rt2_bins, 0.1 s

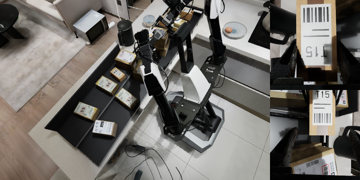R 359 -42 295, 33 68 -65, 88 2 47, 77. L 383 35 246, 43 -65 -63, -84 -3 -54, 52. Camera -2 564 929, 33 -28 -90, -79 -60 -11

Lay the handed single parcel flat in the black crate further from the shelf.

0 128 128 128 128 128 128 60 128 128 128 128 128 128 228
